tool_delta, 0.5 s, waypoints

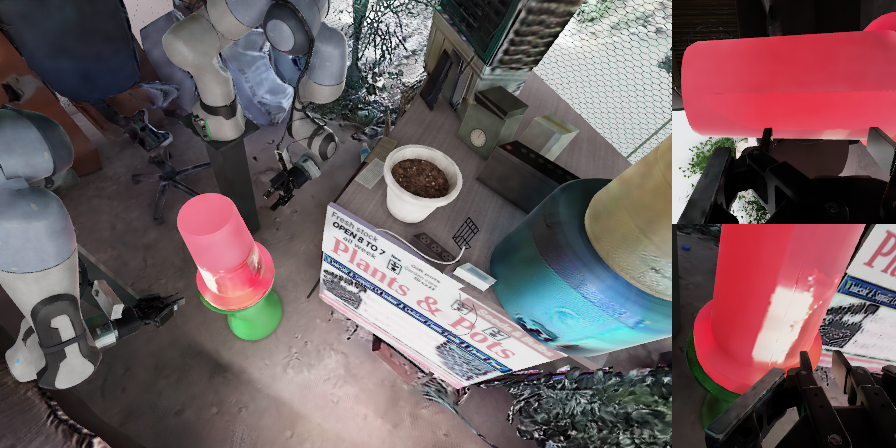R -371 917 320, 68 41 61, 73 -36 -58, 26. L -148 872 652, -63 21 -75, 16 98 13, 84. Camera 1540, 8 83 55, 100 -10 0

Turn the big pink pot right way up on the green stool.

R460459535503519529487 L501590525506500505501
